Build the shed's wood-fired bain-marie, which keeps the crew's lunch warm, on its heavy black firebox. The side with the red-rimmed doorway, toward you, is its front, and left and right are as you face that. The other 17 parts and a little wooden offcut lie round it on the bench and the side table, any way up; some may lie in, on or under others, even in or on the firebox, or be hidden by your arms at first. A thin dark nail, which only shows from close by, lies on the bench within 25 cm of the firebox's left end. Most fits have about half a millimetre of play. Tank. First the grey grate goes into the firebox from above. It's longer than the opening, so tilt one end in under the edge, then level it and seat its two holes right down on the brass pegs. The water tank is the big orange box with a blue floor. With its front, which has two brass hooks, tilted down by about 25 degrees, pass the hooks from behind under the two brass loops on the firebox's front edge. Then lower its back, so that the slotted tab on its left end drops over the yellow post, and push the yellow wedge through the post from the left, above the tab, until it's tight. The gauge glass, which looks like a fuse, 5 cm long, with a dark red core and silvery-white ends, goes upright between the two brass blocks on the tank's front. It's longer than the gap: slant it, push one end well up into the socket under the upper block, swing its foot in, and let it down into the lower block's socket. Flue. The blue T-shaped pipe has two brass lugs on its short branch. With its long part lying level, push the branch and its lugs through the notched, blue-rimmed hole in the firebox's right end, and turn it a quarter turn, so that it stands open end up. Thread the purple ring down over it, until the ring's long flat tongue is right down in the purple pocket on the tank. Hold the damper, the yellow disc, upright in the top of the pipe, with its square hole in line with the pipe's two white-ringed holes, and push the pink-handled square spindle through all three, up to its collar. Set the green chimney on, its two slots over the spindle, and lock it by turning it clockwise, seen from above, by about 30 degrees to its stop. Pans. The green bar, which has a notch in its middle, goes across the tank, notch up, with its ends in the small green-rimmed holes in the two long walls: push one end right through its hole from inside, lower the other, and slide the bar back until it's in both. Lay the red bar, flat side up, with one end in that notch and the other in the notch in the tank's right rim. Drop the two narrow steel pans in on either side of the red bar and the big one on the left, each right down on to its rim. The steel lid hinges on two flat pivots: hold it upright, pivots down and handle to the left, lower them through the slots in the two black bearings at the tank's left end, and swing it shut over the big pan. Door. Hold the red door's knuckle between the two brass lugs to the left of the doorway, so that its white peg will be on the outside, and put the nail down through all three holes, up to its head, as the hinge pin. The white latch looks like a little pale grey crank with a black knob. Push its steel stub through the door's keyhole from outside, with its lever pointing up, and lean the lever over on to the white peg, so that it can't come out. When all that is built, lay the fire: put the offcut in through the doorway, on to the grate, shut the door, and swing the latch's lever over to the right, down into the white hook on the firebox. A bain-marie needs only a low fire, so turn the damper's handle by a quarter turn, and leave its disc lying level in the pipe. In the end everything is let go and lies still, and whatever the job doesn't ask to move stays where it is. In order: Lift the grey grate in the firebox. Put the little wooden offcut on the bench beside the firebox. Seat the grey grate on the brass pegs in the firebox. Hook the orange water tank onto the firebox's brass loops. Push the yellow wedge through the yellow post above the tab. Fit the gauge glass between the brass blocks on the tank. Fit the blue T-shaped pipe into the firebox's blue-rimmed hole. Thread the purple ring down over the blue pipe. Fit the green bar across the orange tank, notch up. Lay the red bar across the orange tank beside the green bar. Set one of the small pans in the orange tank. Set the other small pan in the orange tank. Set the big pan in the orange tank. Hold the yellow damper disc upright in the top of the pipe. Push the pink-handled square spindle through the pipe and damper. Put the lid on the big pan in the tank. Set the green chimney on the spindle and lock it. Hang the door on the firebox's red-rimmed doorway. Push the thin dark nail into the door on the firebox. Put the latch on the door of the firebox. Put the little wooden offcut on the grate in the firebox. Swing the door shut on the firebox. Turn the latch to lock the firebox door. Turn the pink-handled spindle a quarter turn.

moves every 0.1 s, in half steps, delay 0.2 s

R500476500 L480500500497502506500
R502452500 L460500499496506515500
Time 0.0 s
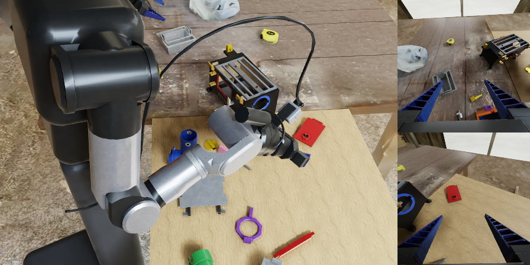C546 R565698428566557550560501420104e465665360 L471669554581558508509501400103e370639503

R504430500e539494471 L444498505494506521500
R502426500e550490462 L440498503494506521500
R500432502 L446498504496506519500
R486434500496502504500 L444500503494506519500
